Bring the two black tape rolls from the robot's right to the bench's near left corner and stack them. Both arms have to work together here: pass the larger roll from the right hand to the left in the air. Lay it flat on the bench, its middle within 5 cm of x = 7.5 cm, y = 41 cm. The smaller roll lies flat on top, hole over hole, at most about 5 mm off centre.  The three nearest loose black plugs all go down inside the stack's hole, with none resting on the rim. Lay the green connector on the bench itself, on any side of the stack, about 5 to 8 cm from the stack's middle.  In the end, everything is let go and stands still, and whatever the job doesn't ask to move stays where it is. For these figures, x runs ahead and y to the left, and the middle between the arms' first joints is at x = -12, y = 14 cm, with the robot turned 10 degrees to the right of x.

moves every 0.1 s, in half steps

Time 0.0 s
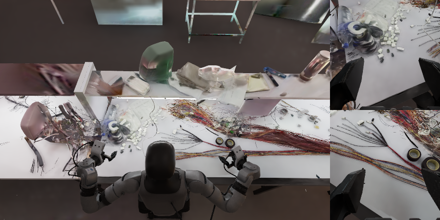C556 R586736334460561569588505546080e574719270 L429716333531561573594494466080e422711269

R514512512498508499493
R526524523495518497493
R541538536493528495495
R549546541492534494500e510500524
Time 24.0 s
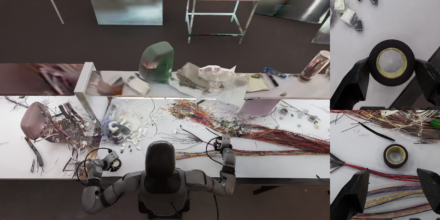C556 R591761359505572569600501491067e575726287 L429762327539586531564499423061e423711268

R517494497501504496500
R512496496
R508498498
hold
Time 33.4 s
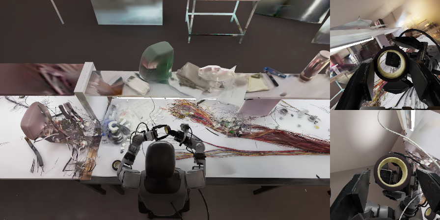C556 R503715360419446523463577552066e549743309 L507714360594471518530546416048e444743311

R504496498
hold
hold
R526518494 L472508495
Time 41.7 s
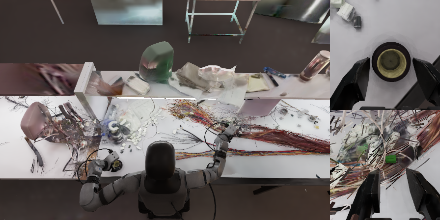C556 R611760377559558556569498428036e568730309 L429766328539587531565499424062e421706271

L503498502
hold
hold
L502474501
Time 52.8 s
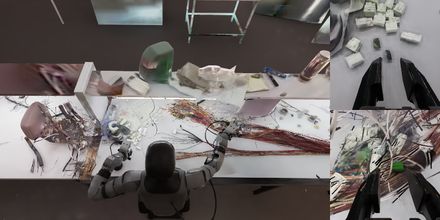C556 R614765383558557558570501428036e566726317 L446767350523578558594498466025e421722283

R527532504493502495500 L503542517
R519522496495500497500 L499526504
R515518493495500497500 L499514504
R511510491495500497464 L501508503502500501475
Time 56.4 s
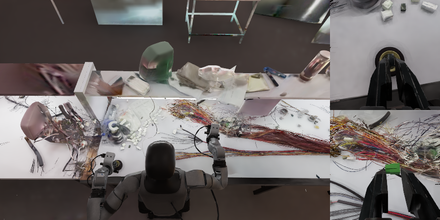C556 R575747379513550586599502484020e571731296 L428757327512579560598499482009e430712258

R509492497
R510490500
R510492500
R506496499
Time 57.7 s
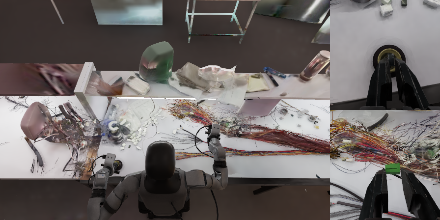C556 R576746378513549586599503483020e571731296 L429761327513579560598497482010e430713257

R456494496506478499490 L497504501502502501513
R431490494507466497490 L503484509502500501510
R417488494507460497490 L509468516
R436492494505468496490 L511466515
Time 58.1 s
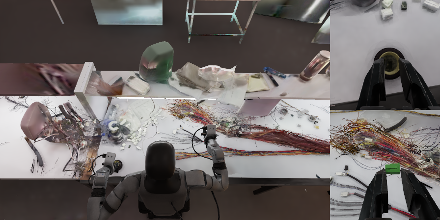C556 R565744378497545589600504501020e572730294 L429759329512579560598498483020e429713259

R439492494504468498490 L521482536502496501500e474502533
R434492493505468496490 L532498556502492501500e465516558
R437494493504470498490 L537506555
R434494491504468498490 L537518548495494497500
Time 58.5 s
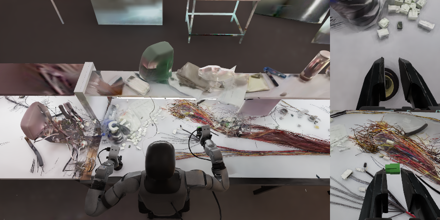C556 R555742377481542589598503519020e572730294 L433757338509577563599500485020e424715268

R429492487502466497490 L535526551494492498500
R436492487502468497490 L535524548494494498500
R431490484502468497490 L535532544492494497500
R426488480502466497490 L536536549495494497500
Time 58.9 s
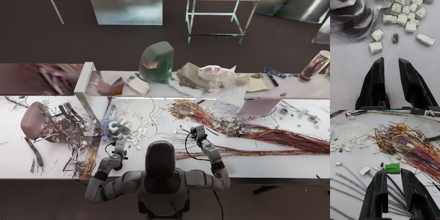C556 R543740375465541584593501538020e573728295 L439760348507578562599499489020e420718279

R429488483502468497490 L533532547
R430490478499468497490 L520526521
R426490473497466498490 L508514503
R427490472497468498490
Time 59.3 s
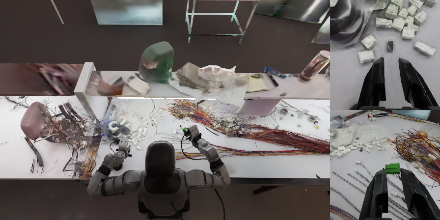C556 R531737372450540577584499554020e573727298 L442765352507580560600498491020e420720286

R425490468497468498490 L501494506
R425490465495468497490 L501492506
R425490465495468497490 L501492506
R426492463493468495490 L501494506
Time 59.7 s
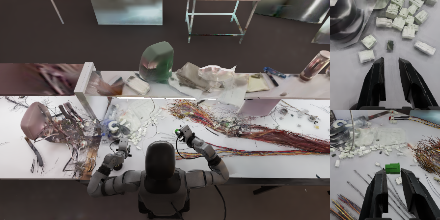C556 R518733367437540566572498569020e573726304 L442765352507580560600498491020e420720286

R426492463492468497490 L501494506
R429492463492470497490 L501494506
R452500471492480497490 L501496503
R461502475492482497490
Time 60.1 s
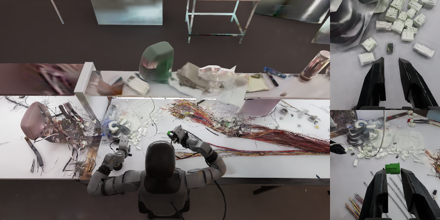C556 R507730362428542555560498580020e570725311 L442764353507579561600498491020e420720286

R465500481494484498490
R464498482495484497490
R473502486495488497490
R478504490495492497490 Le503510499
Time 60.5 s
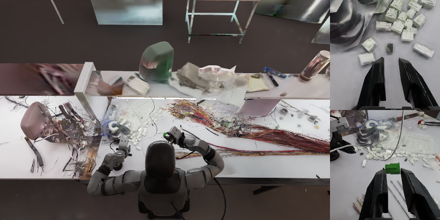C556 R501729359424543548553498585020e568724316 L442764353507579561600498490020e420720286

R483504493494494498490 Le504512501
R485502494494494498490
R488504496496496499490
R488504496496496499490
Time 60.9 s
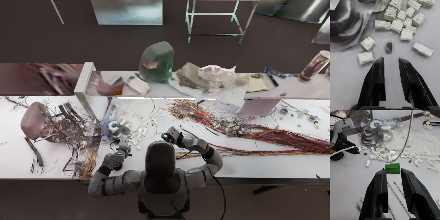C556 R498728358422544545550499587020e567724318 L443764352508579560600498490020e420721286

R488502496496496499490
R488500496497494498490
R494504498
R497506501
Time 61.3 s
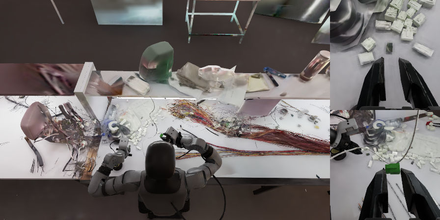C556 R497728357421544543547499588020e566723319 L443764352508579561600498490020e420722286

R499506502
R499504504
R499504504
R499504504
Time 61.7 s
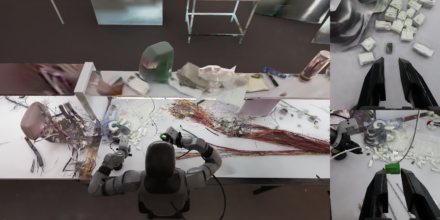C556 R497728357421545542547499588020e566723319 L443764352508579561600498490020e420722286

hold
hold
hold
hold
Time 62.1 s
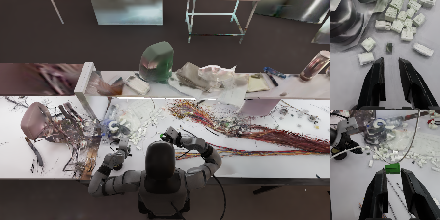C556 R497728357421545542547500588020e566723320 L443764352508579561600498490020e421722287

hold
L502522518
L502544536
L502550533
L500546514494500501500
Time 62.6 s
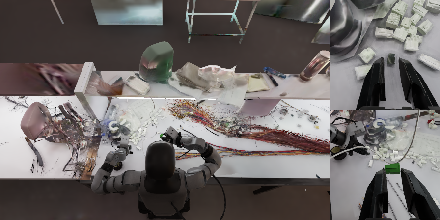C556 R497728357421545542547500588020e566723320 L443769358507578562600499491020e422726290

L499528504
L501518503
L502510501497500501479
L503506499500500500479
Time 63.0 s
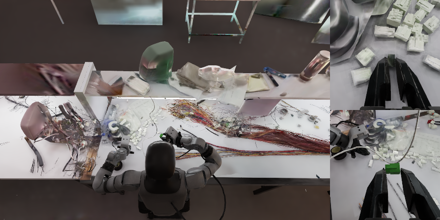C556 R497728357421545542547500588020e566723320 L443771359506579561600499491011e423727292

L501504498498500499490
L502504497498500499490
L501504496497500501490
L501478496
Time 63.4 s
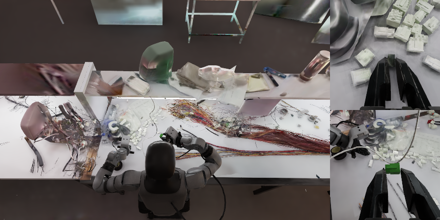C556 R497728357421545542547500588020e566723320 L443771359506579561600499491011e422726291

L502452497498502499490
L495422482501506498490
L487408469501506498490
L479430449501506498490
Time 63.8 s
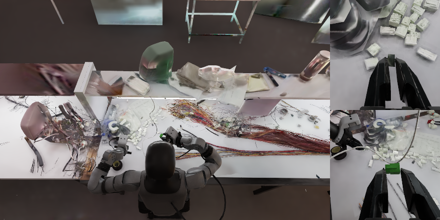C556 R497728357421545542547500588020e566723320 L440761354506581558599500489011e420720288

L477454442505506496490
L474474446507506497490
L465478449509506504490
L463484448509506504490
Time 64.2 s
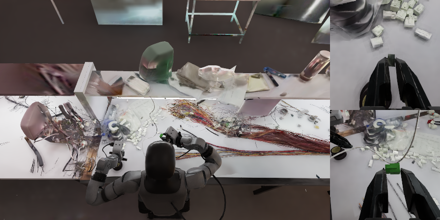C556 R497728357421545542547500588020e566723320 L437758342511580559599496486011e421718276

L462490447507504505490
L471490468505504506490
L478490475504504505490
L483494476
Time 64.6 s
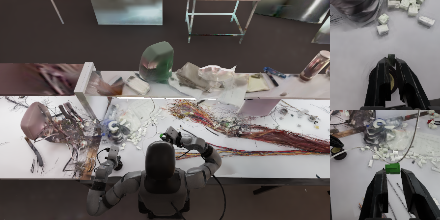C556 R497728357421545542547500588020e566723320 L432757335511579560599498484011e425717266

L482498470
L484498477
L486498481
L489498485502502501490
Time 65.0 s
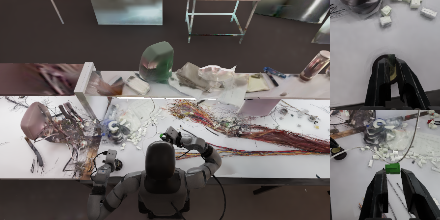C556 R497728357421545542547500588020e566723320 L430757331511579560599498484011e428715261

L490498486
L490500486
L489500488
L490500486e505478486
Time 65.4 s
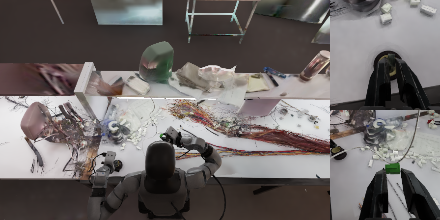C556 R497728357421545542547500588020e566723320 L429757329512579561598499483011e429714259

L491500489e504476488
L493500493
L496498499
L498502496
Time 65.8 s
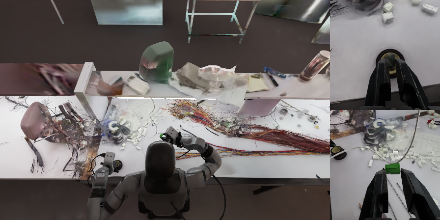C556 R497728357421545542547500588020e566723320 L428757328511578561599499483011e430712258

L498502496
L498502496
L498502496
hold
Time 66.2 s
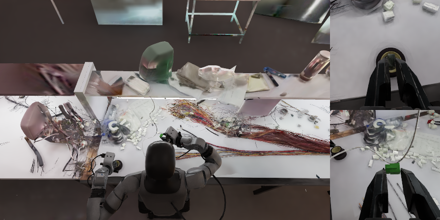C556 R497728357421545542547500588020e566723320 L428757328511579561599499483011e430712257

hold
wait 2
L501512498
L502524497
L503526495
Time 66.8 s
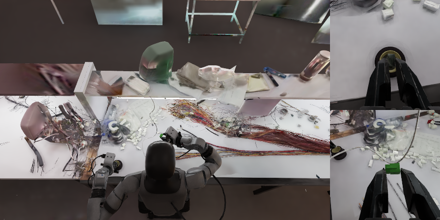C556 R497728357421545542547500588020e566723320 L428759327511579561599499483011e430712257

L502522497
R475494490498492499490 L501512498500502500514
R450490480498482496490 L500506500500502500511
R430492468496474492490 L499482502500502500508
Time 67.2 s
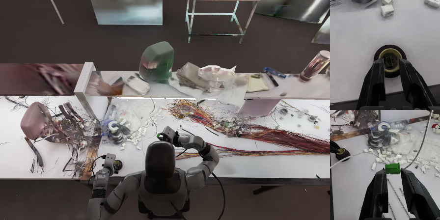C556 R491726356419545537541498591020e562722324 L428760327512579561599499483021e430712257

R427500464494474488490 L498462499
R432504465494476488490 L498450499
R435514464493478485490 L492438502503506499539e494458498
R433522463493480483490 L484428506504512501539e492452502
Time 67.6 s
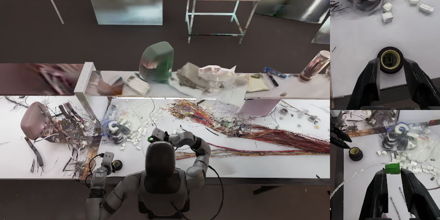C556 R478725350417551524527498596020e551718333 L427752327513579559598498480043e430708257

R435524464493482483490 L477422508507514500527
R437530464492486480490e440474527 L469428513511518498508
R439534465495488479490e436474522 L460436512511522498500
R440534463495488479490 L456446511512524501500
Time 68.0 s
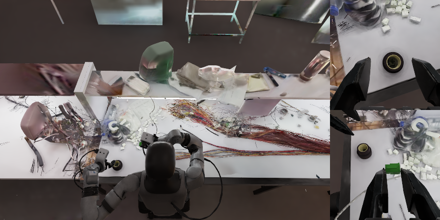C556 R466729343422561515516498599020e540714338 L424741328524576561595497468060e428702258

R440538463495488479490 L453448509512524501500
R442540465496490478490 L453450509512524501500
R444540469496492478490 L454452507510524500500
R444542471496492478490 L466468503506514502500
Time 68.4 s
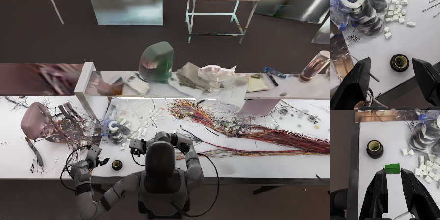C556 R455736336429570506508499600020e526711338 L417733330534572560588498453060e426700262

R446546472497494476490 L480482501504504501500
R449548475499494477490 L491492499
R459558482499498477490 L494496501
R470566487499500477490 L494496501
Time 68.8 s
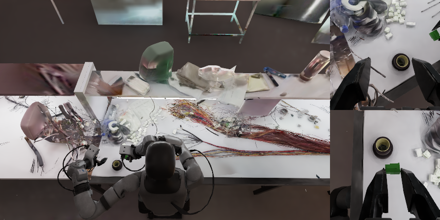C556 R446745330440580502503499600020e514709335 L416732330535572560588498452060e425699262

R478568490498502479490 L494496501
R485544497499502487490 L494496501
R494538501500502490490 L497498501
R499534502501502491490
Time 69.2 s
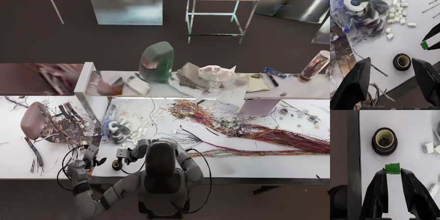C556 R444753329447585502504499600020e509709332 L415732330534571561588498453060e425699262

R498536499501502491490
R499530497500502493490
R500526500
R499520497498502496490
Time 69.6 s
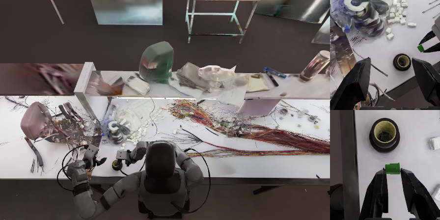C556 R444758329451587504505499600020e507710330 L415732330534571561588498453060e425700262

R499518497
R499516497498502496490
R498514496
R498514499499500497490
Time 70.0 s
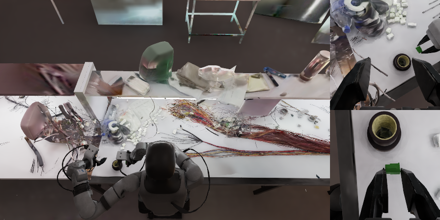C556 R444761329453588503505499600020e506711330 L415732330534571561588499453060e425700262

R498510496
R499508497
hold
hold
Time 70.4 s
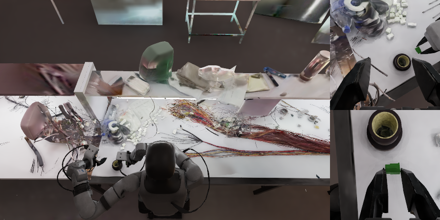C556 R445762329454589503505499600020e506711329 L415732330534571561588499453060e425700262

hold
hold
hold
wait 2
R498522499
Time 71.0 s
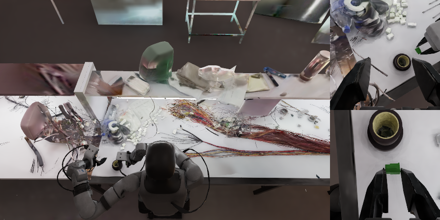C556 R444763329454589503505499600020e506712329 L415732330534571561588498453060e425700262

R498544499
R501548503
R501538506
R503522507
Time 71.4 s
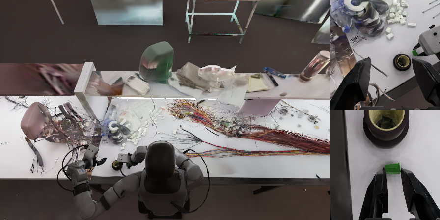C556 R444770329453588503505500600020e506715328 L415732330534571561588498453060e425700262

R502514504
R502508504501502498514
R505508503501502496513
R506508502501502496511
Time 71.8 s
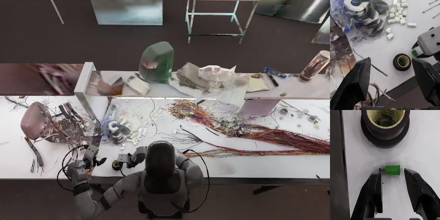C556 R444771329453588503505499600031e506715327 L415732330534571561588498453060e425700262

R503504502
R503502502
hold
hold
R503464502
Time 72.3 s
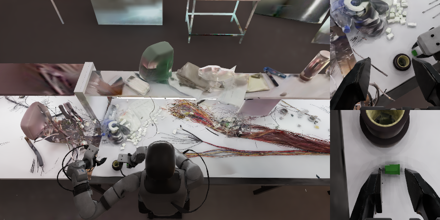C556 R445771329454589504506498600032e506715328 L415732330534571561588498453060e425700262

R506428502
R505398493
R504394488
R502428490
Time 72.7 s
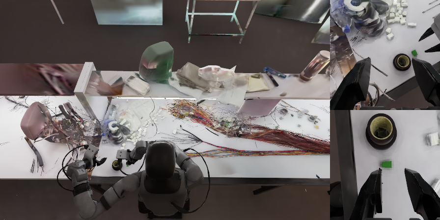C556 R446756330455589505506497600032e506709330 L415732330534571561588498453060e425700262

R500462490
R499488494
R497492498
R497492498
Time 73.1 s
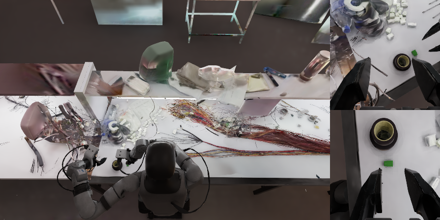C556 R446754329455589504506498600032e506708331 L415732330534571561588498453060e425700262

R497492498
R498494499
R498498499
hold
